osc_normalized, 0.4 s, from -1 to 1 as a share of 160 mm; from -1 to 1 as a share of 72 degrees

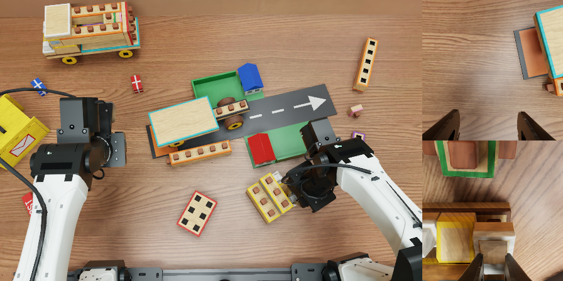R 184 -166 65, -13 21 -97, -86 -50 0, 18. L 285 250 169, 42 0 -91, 1 -100 1, 46. Camera 31 40 899, 34 -1 -94, -2 -100 0

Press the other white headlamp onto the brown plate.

[-0.003, -0.004, -0.017, 0.000, 0.000, 0.000, 1.00, 0.000, 0.000, 0.000, 0.000, 0.000, 0.000, 0.00]
